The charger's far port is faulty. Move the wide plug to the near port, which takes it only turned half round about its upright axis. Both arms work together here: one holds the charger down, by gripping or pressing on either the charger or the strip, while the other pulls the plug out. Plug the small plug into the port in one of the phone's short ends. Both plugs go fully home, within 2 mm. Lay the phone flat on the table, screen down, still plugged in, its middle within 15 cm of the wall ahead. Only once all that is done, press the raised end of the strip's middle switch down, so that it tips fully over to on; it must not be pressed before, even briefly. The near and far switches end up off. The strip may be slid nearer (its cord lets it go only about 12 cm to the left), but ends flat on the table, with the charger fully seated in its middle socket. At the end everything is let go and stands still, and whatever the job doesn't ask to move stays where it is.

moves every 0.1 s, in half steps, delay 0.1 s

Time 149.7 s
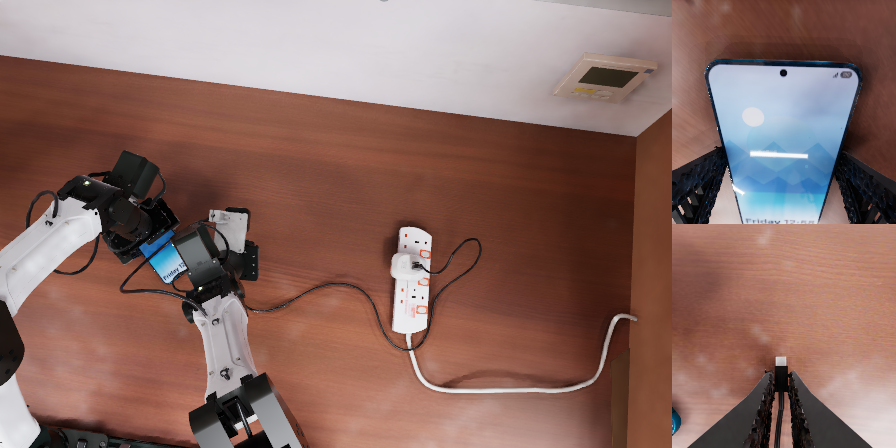C575 R455733301502583556600499498009 L413739307500600500577500564075

R414470385503400504491 L497522494
R410474396505404505491 L497522494
R408480407505408507491 L497522494
R421492447505432507491 L497522494
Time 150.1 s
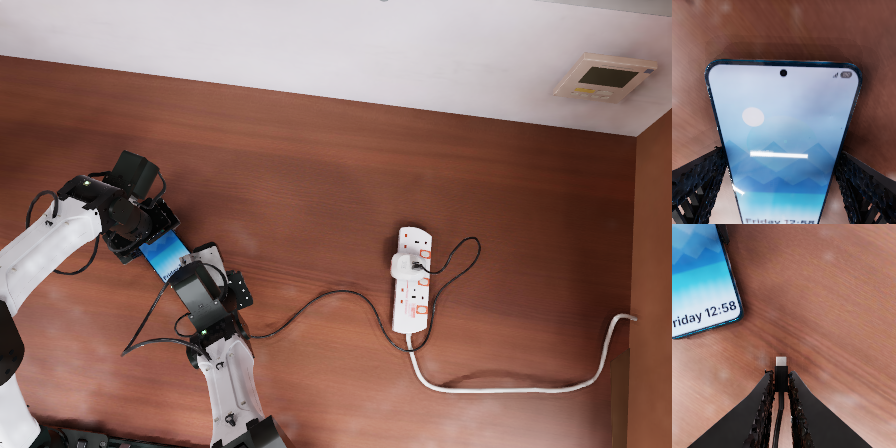C575 R446733284477584549590499543009 L413739307500600500577500564075

R436498481505456507492 L497522494
R452500503505476507492 L497522494
R461508507501484504491 L497522494
R463496511503490506492 L497522494
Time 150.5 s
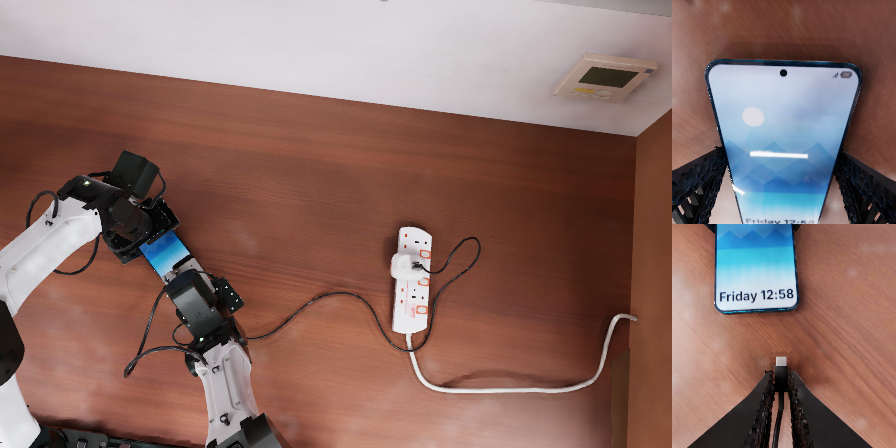C575 R440736280467584544580500561009 L413739307500600500577500564075

R462482515505492507491 L497522494
R467480510505492507491 L499522494
R469480508505492507491 L497522494
R470478505505494507491 L497522494
